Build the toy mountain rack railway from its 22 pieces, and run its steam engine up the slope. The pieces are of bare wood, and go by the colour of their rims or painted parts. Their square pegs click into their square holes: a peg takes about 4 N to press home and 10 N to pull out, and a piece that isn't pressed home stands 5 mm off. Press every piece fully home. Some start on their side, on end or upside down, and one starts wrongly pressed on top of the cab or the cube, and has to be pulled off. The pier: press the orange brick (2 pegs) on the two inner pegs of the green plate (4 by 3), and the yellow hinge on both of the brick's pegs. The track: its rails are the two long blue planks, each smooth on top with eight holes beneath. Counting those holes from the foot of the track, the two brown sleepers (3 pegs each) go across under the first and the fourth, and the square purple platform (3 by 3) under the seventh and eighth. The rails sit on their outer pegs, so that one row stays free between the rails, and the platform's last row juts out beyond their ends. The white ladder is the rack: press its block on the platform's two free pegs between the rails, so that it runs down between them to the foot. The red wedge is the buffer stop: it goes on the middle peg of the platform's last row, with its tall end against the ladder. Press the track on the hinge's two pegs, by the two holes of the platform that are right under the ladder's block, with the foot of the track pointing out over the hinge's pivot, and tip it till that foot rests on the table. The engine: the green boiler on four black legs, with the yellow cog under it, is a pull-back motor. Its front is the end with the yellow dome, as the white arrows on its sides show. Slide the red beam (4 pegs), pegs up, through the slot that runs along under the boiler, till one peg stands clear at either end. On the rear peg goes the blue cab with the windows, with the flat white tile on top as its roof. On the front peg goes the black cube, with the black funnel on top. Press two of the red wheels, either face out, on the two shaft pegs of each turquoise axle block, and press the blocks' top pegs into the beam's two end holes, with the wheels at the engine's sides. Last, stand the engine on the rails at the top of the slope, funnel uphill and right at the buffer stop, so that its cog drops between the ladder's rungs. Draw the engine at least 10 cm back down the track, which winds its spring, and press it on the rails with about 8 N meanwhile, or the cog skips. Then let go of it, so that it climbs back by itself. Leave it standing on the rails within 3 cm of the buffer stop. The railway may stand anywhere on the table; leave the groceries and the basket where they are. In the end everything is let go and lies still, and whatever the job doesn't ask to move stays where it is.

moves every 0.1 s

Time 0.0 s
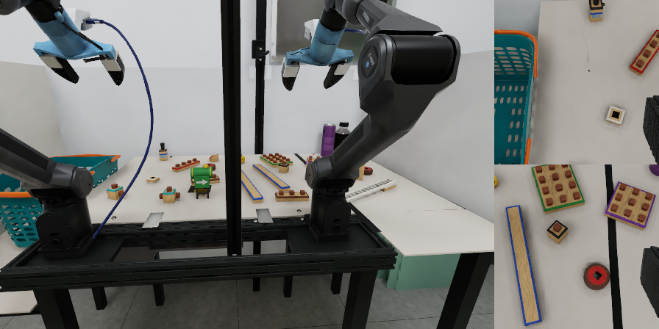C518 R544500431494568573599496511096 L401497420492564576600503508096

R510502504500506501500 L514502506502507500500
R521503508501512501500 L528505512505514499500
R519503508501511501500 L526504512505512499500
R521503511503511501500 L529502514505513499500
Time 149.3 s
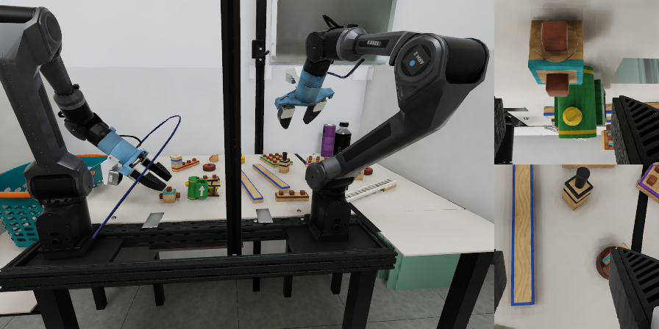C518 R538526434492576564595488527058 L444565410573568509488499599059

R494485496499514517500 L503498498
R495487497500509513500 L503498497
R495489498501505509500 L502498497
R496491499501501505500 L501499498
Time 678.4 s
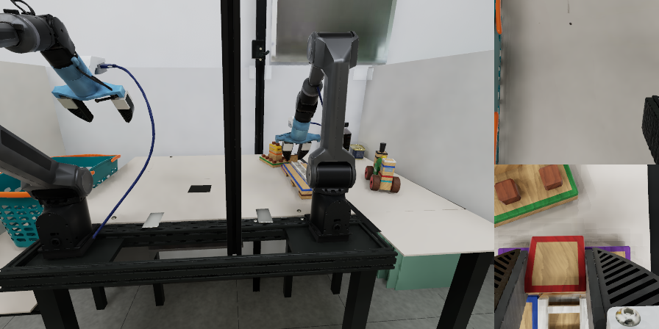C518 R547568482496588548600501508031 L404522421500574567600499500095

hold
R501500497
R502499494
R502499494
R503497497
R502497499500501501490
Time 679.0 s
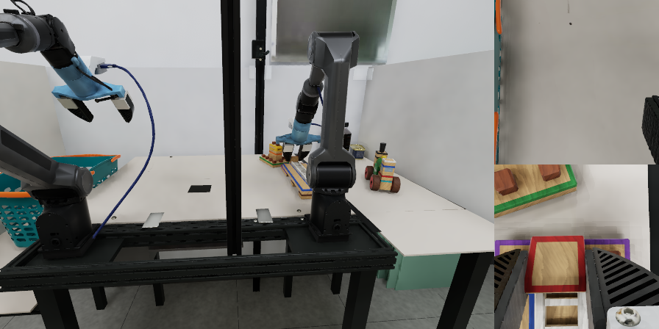C518 R547569480496588547600501508031 L404522421500574567600499500095

R502498499
R501499499
R501500499
R500501499
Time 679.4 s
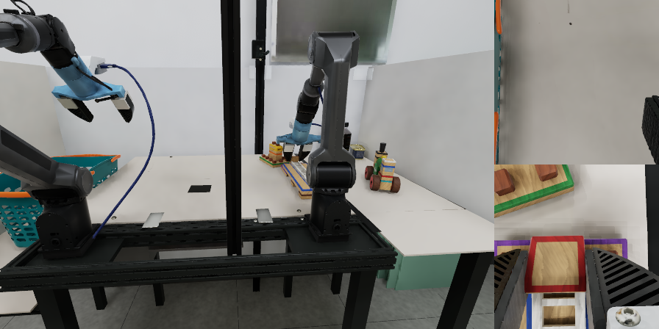C518 R548569480496588547600501508031 L404522421500574567600499500095

R500502499
R500503499
R500504500
R500505500
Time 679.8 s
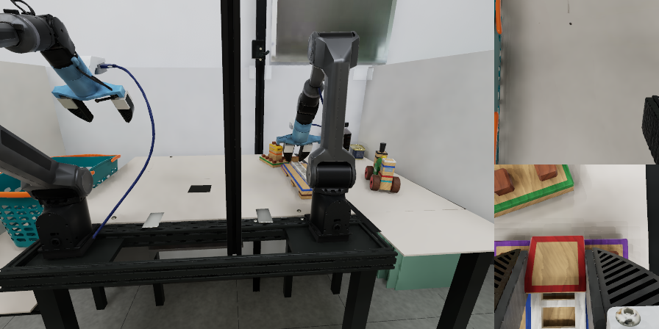C518 R548569481496588547600501508031 L404522421500574567600499500095

R500504500
hold
hold
hold
hold
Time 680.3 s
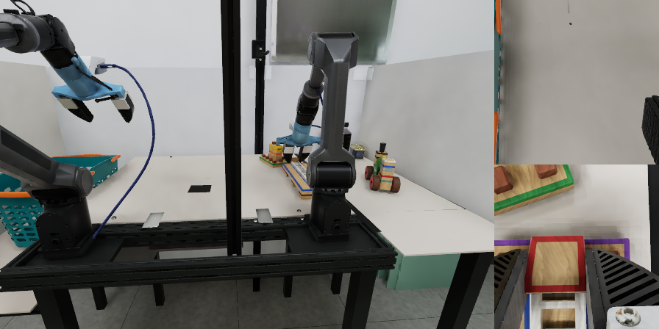C518 R548570481495588547600501508031 L404522421500574567600499500095

R500506497498500500490
R500513495497500500490
R500518491497500500490
R499522487496499501490
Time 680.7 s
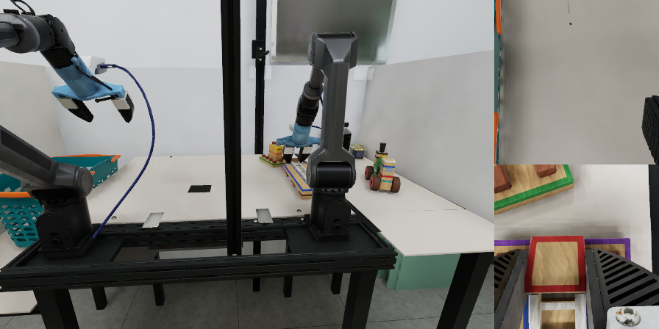C518 R548571481495588548600501508031 L404522421500574567600499500095

R499519488494499502490
R500518488492499503490
R498518488491499501490
R497517489490499499490
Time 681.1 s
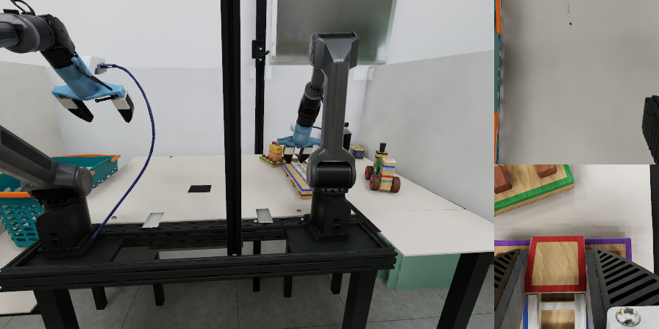C518 R548571481494588548600503507031 L404522421500574567600499500095

R496517489492499497490
R497517488494499496490
R499517488494499498490
R501517488494499501490
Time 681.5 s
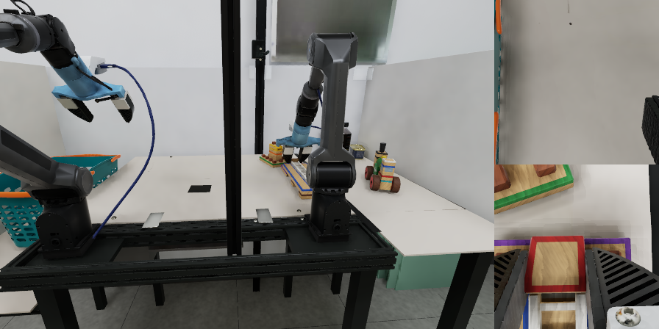C518 R548571481496588547600500508031 L404522421500574567600499500095

R500517488494500501490
R499517488494500501490
R499507495497500501490
R500497501501500500490
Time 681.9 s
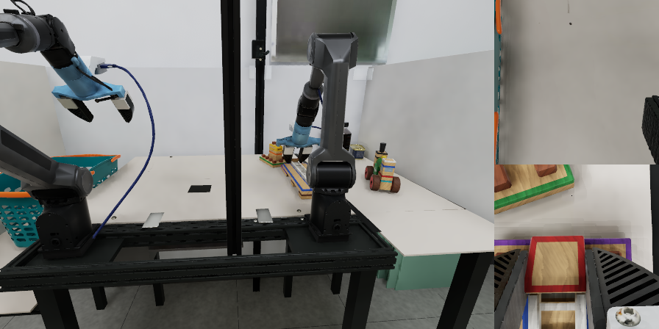C518 R548571481495588547600501508031 L404522421500574567600499500095

hold
hold
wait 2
R500500500500500500529
R500500500500500500529
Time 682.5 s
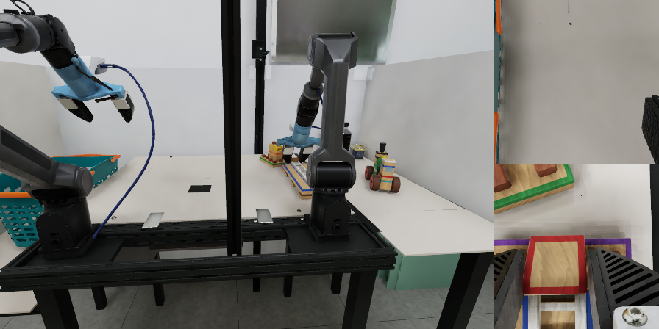C518 R548571481495588547600501508043 L404522421500574567600499500095

R500500500500500500524
R500500500500500500507
hold
hold
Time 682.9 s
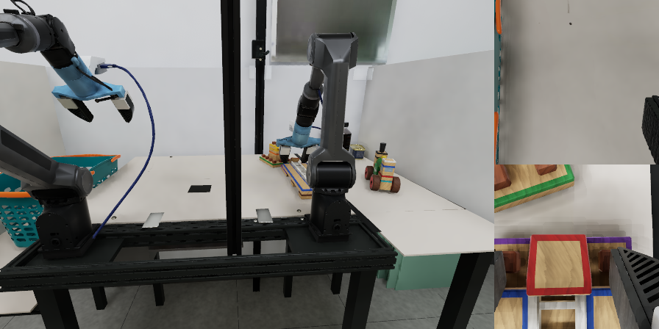C518 R548571480495588547600501508059 L404522421500574567600499500095

hold
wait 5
R500499500500500500460
R500499500500500500460
R500499500500500500460
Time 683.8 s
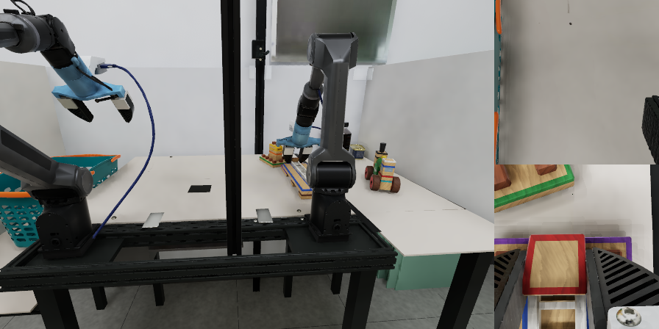C518 R548571480495588547600501508031 L404522421500574567600499500095

R500499500500500500469
R500499500500500500469
R500499500500500500469
R500499500
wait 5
R499505497498500500490
R499509494497500500490
R498509495
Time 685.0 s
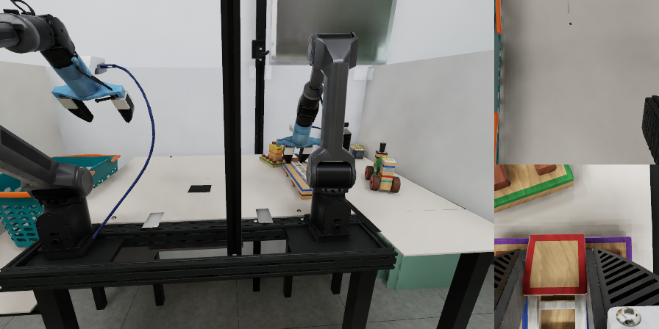C518 R548571480495588547600501508031 L404522421500574567600499500095

R498508495
R498511492496499501490
R498514490495499501490
R498516488494499500490
R498517488494499500490
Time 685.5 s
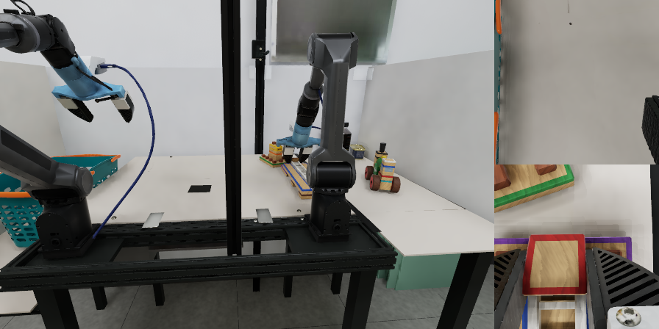C518 R548571480495588547600501508031 L404522421500574567600499500095

R498517488494499500490
R497517488494499500490
R497519486493500501490
R497521484492500501490
R497523482491499500490
R496524482491499500490
R497523482491499501490
R498523482491499501490
R497523482491499501490
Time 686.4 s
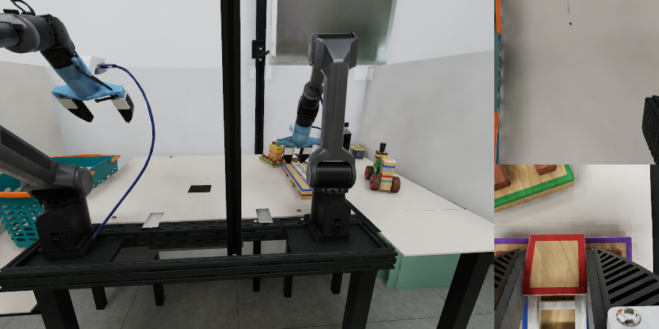C518 R548571480495588547600501508031 L404522421500574567600499500095

R497523482491499500490
R497523482491499500490
R497522483491499500490
R498522483491499501490
R498522483492500501490
R498521484492500500490
R497521484492499500490
R497522483491500501490
R498522483492500501490
R498522483492499500490
R498522483492499500490
R498522483491500501490
R500500500500500500490
hold
R499503498
R499503498
R498508494497500500490
R497512492496500500490
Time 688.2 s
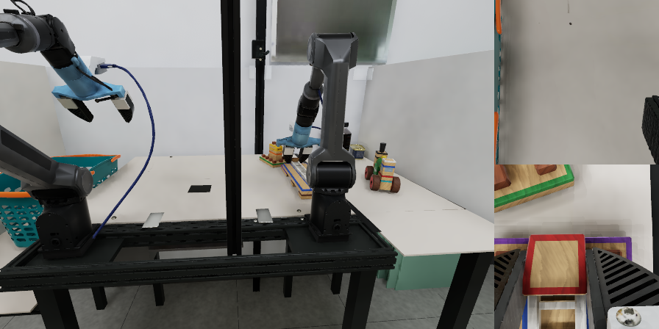C518 R548571480495588547600501508031 L404522421500574567600499500095

R497515490495500500490
R498515490495499500490
R499509495497500500490
R499503500500500500490
R499504500
R499504499
R499504499
R499505499
R499504499
R499504500
R499504499
R499504499
R499504500
R499504499
R499504499
R499504500
R499504500
R500504499500500500529
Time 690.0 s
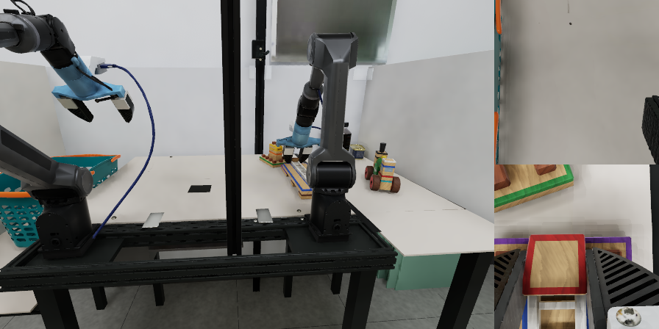C518 R548572480495588547600501508033 L404522421500574567600499500095

R499504499500500500529
R499504500500500500524
R498503499499499500507
R497503498
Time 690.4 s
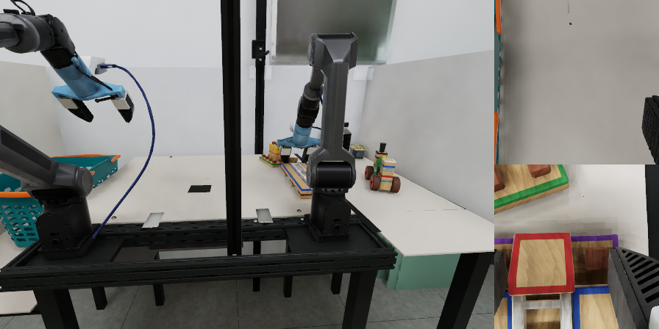C518 R548572481496588548600500507057 L404522421500574567600499500095

R497503498
R497502498
R497503498
R497503498
R497502498
R497503498
R497503498
R497502498
R497503498
R497503498
R497503498
R497503498
R497503498
R498502498
R497502498
R498492498
R498481498
R496478498494499501500
R494474499490499501500
R493473502486499499500
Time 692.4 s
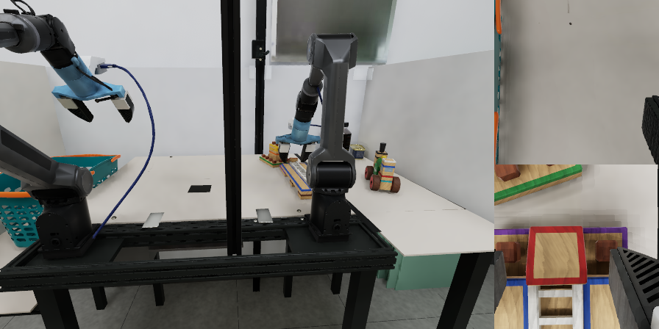C518 R547570479494591540600502509058 L404522421500574567600499500095

R493475504483498498500
R497479505489499498500
R501483504496500498500
R503485504
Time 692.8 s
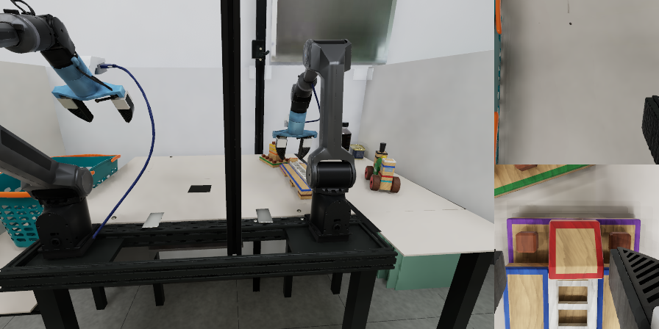C518 R544567478495597523599503511058 L404522421500574567600499500095

R503486507503500499500
R503485508504500500500
R503484509505500500500
R502487507504500500500
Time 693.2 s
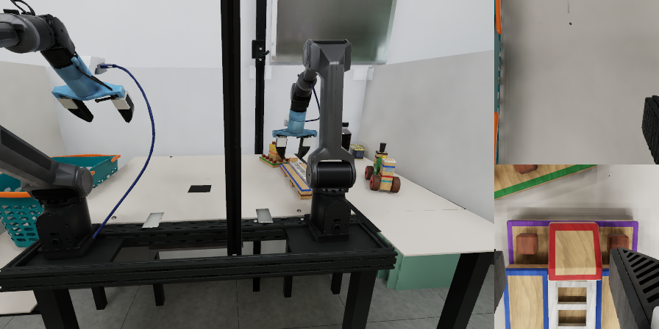C518 R544566479495597524599502511058 L404522421500574567600499500095

R501490505
R501492503
R501496501
hold
